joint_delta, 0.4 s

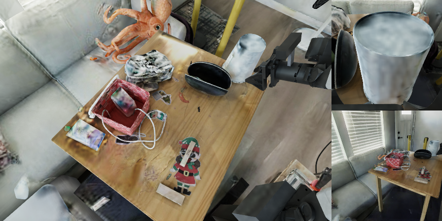R joints -51 111 59 5 -47 -39, 356 -273 27, 87 9 -49, 12 -99 4, 56. Camera 255 230 545, 34 -30 -89, -65 -76 1

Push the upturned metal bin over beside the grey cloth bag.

R503504520468478499501
